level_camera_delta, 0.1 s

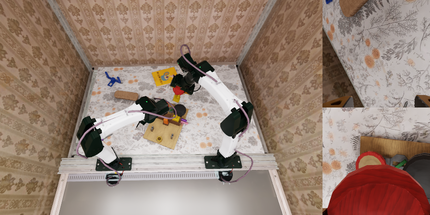R 82 719 522, -29 92 28, 90 36 -26, 67. L -152 764 406, -45 72 53, 54 69 -47, 42. Camera 958, -2 87 49, 100 3 0

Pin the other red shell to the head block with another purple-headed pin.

R482519492500510480460 L459515486475501506501
